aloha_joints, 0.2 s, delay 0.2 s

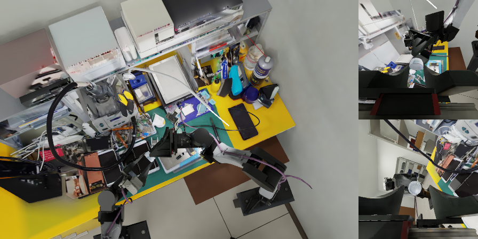R joints 41 103 51 59 -36 76, 268 95 229, 21 97 9, 33 2 -94, 74. L joints -15 48 16 42 47 12, 243 123 235, 46 -88 12, -82 -48 -32, 41. Camera 22 52 1463, 26 -7 -96, -27 -96 -1
[-0.265, 0.843, 0.284, 0.736, 0.814, 0.207, 0.47, 0.716, 1.803, 0.890, 1.033, -0.633, 1.319, 0.85]

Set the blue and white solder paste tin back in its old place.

[-0.265, 0.843, 0.284, 0.736, 0.814, 0.207, 0.00, 0.727, 1.800, 0.902, 1.023, -0.636, 1.308, 0.86]
